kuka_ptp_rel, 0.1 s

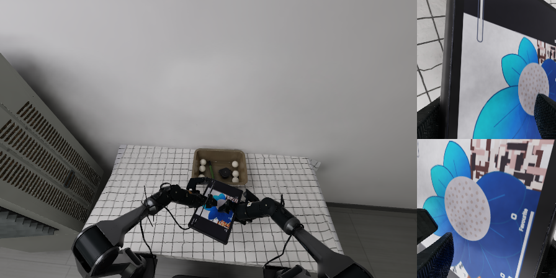R joints 29 78 -43 46 43 13, 207 -59 153, 10 63 -77, -21 -75 -63, 70. L joints -33 83 -50 -47 37 6, 243 28 157, 17 -61 -77, -16 -79 59, 75. Camera -44 13 936, 65 4 -76, 8 -100 1

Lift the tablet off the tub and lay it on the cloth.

R: PTP_REL {A1 1.65, A2 1.30, A3 2.77, A4 3.12, A5 -3.51, A6 -2.27}
R: GRIP(70.3)
L: PTP_REL {A1 0.05, A2 2.30, A3 1.83, A4 -3.51, A5 -0.35, A6 5.99}
L: GRIP(75.1)
